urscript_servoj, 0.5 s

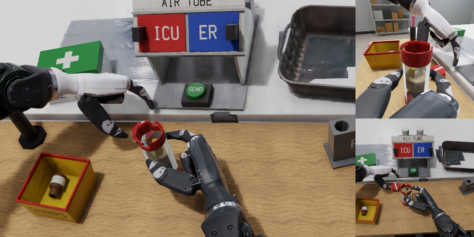R joints -19 -4 34 3 6 19 -13, 438 69 53, 23 96 -13, 97 -23 0, 41, tips 8 88 167, 8 148 177, -5 102 119, -25 104 120, -43 106 119. L joints -65 40 -82 29 -8 -5 -13, 516 134 24, -18 -38 -91, 90 -44 1, 61, tips -18 77 167, -18 157 176, -2 100 118, 18 103 120, 36 106 119. Camera 18 -210 693, 58 31 -76, 22 -95 -22
servoj([-0.3363, -0.0743, 0.5957, 0.0541, 0.1060, 0.3352, -0.2320]) # right
rq_move(141) # right
set_thumb([0.008, 0.088, 0.167]) # right
set_index([0.008, 0.148, 0.177]) # right
set_middle([-0.005, 0.102, 0.119]) # right
set_ring([-0.025, 0.104, 0.120]) # right
set_little([-0.043, 0.106, 0.119]) # right
servoj([-1.1335, 0.7033, -1.4307, 0.5002, -0.1309, -0.0953, -0.2221]) # left
rq_move(91) # left
set_thumb([-0.018, 0.077, 0.167]) # left
set_index([-0.018, 0.157, 0.176]) # left
set_middle([-0.002, 0.100, 0.118]) # left
set_ring([0.018, 0.103, 0.120]) # left
set_little([0.036, 0.106, 0.119]) # left

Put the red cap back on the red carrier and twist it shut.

rq_move(255) # right
servoj([-1.1157, 0.6704, -1.4381, 0.5239, -0.1123, -0.0973, -0.2050]) # left
rq_move(92) # left
